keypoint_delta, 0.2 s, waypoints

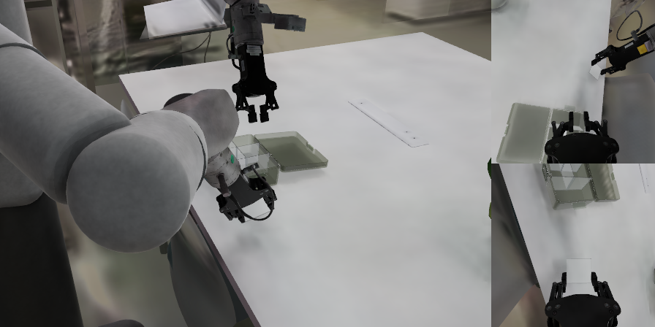R 15 532 747, 35 82 45, 90 -43 9, 48. L 25 439 925, 12 84 -53, -81 -22 -54, 20. Camera 613, 0 51 86, 100 0 0

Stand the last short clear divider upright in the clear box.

R492499513525492509508481515 L500500500496500499504501503
